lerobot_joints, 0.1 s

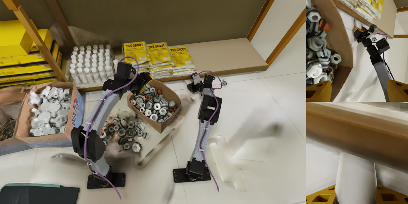R joints -19 149 112 -6 -39 -30, 627 -341 19, 75 40 -53, 47 -88 1, 27. L joints -22 98 100 -40 25 -59, 416 -11 300, 49 -66 -57, 18 -57 80, 57. Camera -152 -10 968, 56 -4 -83, -6 -100 0
{"right_j1.pos": -19.4, "right_j2.pos": 148.8, "right_j3.pos": 112.4, "right_j4.pos": -6.0, "right_j5.pos": -38.5, "right_j6.pos": -30.3, "right_grip.pos": 29, "left_j1.pos": -21.6, "left_j2.pos": 98.4, "left_j3.pos": 99.6, "left_j4.pos": -40.5, "left_j5.pos": 25.3, "left_j6.pos": -59.2, "left_grip.pos": 62}

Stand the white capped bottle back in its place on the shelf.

{"right_j1.pos": -18.7, "right_j2.pos": 150.2, "right_j3.pos": 116.7, "right_j4.pos": -17.4, "right_j5.pos": -46.2, "right_j6.pos": -42.5, "right_grip.pos": 0, "left_j1.pos": -21.6, "left_j2.pos": 98.4, "left_j3.pos": 99.6, "left_j4.pos": -40.5, "left_j5.pos": 25.3, "left_j6.pos": -59.2, "left_grip.pos": 63}
